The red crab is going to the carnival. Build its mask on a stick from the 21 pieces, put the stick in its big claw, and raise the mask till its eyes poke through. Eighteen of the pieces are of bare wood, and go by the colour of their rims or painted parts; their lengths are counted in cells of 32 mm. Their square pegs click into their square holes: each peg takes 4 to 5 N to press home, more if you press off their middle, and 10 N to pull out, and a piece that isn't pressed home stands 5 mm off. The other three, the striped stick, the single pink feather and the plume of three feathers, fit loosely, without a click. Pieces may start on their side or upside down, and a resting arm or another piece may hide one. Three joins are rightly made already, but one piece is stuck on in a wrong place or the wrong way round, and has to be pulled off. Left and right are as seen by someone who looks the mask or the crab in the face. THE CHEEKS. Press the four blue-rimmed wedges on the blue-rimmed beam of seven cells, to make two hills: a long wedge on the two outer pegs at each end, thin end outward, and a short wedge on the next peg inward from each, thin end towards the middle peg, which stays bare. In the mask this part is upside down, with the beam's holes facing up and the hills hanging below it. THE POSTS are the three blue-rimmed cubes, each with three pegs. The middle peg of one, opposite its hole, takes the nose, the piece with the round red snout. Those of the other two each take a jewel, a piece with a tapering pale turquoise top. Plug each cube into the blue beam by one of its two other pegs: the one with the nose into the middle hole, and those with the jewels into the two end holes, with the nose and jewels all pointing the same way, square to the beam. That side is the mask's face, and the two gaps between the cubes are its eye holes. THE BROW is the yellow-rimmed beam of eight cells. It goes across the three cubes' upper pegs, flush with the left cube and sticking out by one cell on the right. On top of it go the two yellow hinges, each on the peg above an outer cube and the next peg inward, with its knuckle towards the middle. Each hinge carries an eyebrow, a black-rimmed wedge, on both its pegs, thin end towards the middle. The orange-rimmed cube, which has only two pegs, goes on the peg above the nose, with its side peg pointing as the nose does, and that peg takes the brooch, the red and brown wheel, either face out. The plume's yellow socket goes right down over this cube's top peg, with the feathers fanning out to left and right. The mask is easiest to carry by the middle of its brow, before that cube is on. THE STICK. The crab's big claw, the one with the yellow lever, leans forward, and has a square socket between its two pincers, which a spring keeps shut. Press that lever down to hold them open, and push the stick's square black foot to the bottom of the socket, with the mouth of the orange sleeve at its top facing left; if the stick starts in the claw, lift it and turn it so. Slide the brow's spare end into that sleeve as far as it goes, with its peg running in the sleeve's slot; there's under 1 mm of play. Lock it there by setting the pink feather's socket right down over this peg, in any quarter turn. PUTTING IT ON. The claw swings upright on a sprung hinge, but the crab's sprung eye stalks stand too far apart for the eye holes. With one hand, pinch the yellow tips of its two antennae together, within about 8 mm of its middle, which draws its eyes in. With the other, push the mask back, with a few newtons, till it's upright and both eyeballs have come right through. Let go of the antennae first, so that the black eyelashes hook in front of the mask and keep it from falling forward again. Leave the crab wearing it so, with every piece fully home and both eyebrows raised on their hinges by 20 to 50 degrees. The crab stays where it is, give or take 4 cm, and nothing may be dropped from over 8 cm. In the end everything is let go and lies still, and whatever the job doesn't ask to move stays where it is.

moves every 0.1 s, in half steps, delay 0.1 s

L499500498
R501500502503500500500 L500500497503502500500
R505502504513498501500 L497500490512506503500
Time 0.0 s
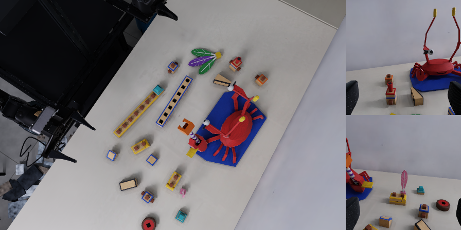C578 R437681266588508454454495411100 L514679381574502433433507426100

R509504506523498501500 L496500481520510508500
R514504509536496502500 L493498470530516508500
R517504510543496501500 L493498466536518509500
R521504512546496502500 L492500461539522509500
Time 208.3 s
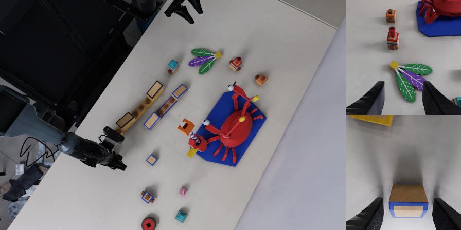C578 R444736260501600500586499448050 L523688377560563451436501423042

R501504504500498500460
R501504504500498500460
R500504503501498502465
R500502503501498502470
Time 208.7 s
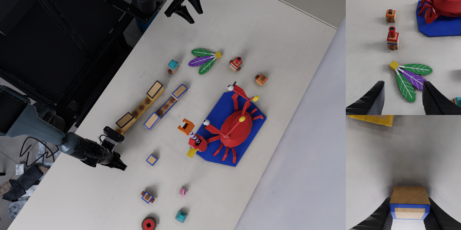C578 R444736260501600500586499448030 L523688377560563451436501423042

R500502503501500502470
R502502503500500500470
R502502503
R502502503
R500502503
R500502503
R500502503
R501502504
R501502504
R500502503
R500502503
R500502503
R500502503
R500502503
R500502503
hold
R500500503
R500488503
R500478503
R507458500
R514440492498500497490
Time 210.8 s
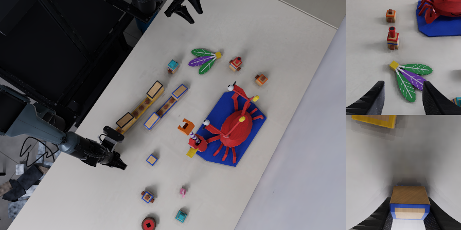C578 R444735261500600500586500449030 L523688377560563451436501423042

R539424482493500487490
R557416474489500481490
R576410465486500473490
R588404461483502470490
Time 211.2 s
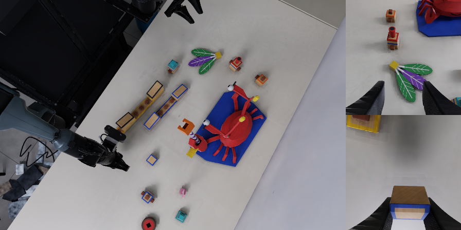C578 R452724258509600496586490450030 L523688377560563451436501423042

R591398462484502467490
R590394465483502466490
R588390471484502467490
R585386478487502468490
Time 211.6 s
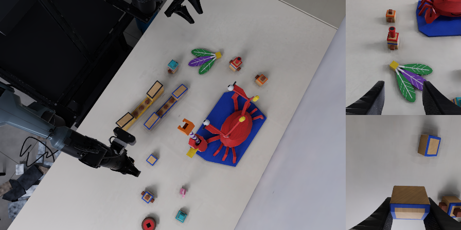C578 R466711253524596489583474451030 L523688377560563451436501423042

R586384485489504468490
R585382491489504468490
R587384501493504470490
R589388510497504472490
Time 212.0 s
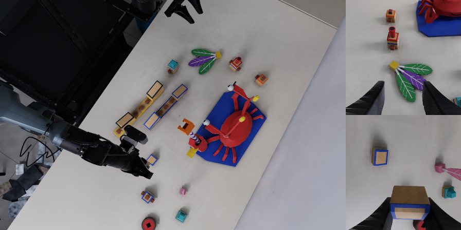C578 R482693252541589483576456452031 L523688377560563451436501423042

R591400521501504474490
R591412531505504479490
R583430537507504483490
R572442539509504486490
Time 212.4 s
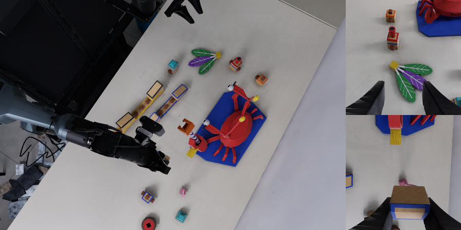C578 R498679257552584484569448450031 L523688377560563451436501423042

R564452538509502489490
R561460544510502490490
R561464550511504492490
R559466554513504493490
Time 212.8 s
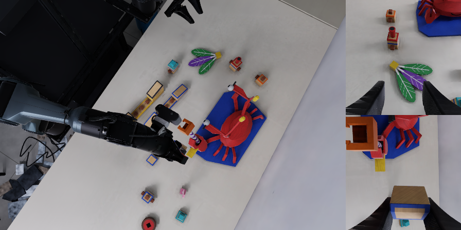C578 R508675263555582487567447448031 L523688377560563451436501423042

R554474558514504495490
R550480560515504497490
R549484561515504497490
R545492566514504499490
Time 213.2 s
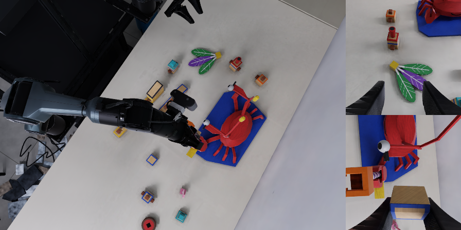C578 R518673274556582493565450443031 L523688377560563451436501423042

R540500570514504502490
R535504569514504502490
R525516566512504506490
R519526565511504509490
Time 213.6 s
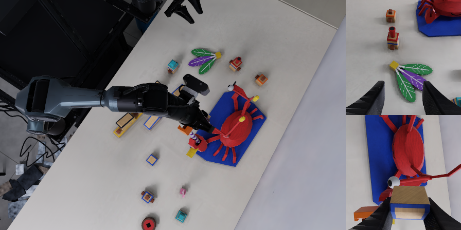C578 R525676286554584498566456439031 L523688377560563451436501423042

R513528559513504511490
R503538552511504515490
R495546548507504517490
R490548544507504517490
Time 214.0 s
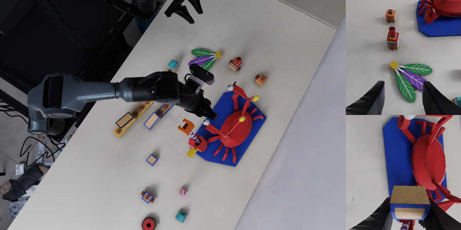C578 R526684297547588503569466436031 L523688377560563451436501423042

R480552534504504519490
R473556527504504522490
R468560521502506523490
R461564514500506524490
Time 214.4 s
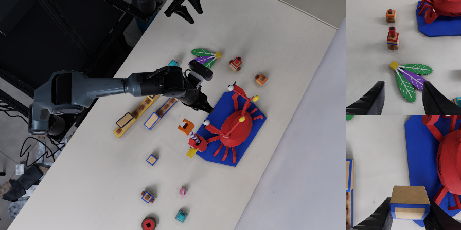C578 R523695304536593504572475435031 L523688377560563451436501423042

R454564511499504526490
R453562507499504526490
R448560503499504526490
R448554500498504524490
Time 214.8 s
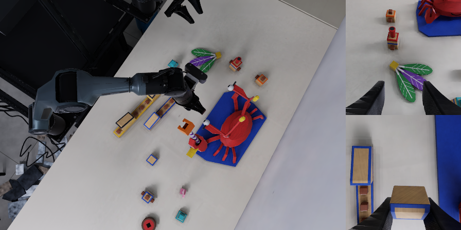C578 R514708307519598503574487434031 L523688377560563451436501423042

R450548499498502521490
R464532498499502516490
R472524498499502513490
R477520499498502511490
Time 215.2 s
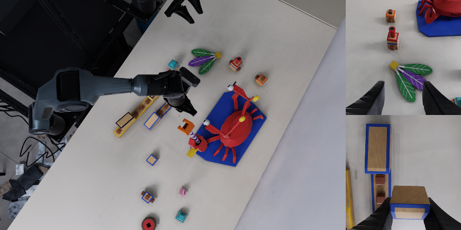C578 R507716307509600502574495433031 L523688377560563451436501423042

R478518501500502510490
R480514500499502508490
R484510499499502506490
R487508499499502506490
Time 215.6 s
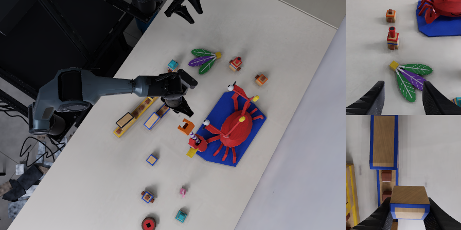C578 R503720307504600501574498433031 L523688377560563451436501423042

R493502497
R496504498
R494506499
R494506499
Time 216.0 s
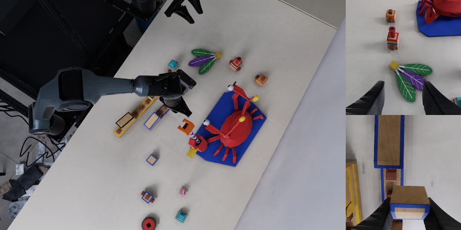C578 R502722307501600501574500433031 L523688377560563451436501423042

R499502498
R504496499
R507494500
R506494498
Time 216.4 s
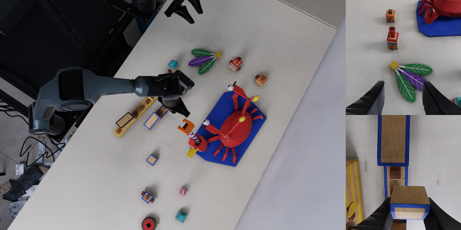C578 R501723307500600501574500433031 L523688377560563451436501423042

R506492498
R505492496
R505492496
R505494496
R506492498
R506492498
R505492496
R505492496
R505492496
R506492498
R506492498
R506494501
R506494505
R507496517
R506498523
R508496519
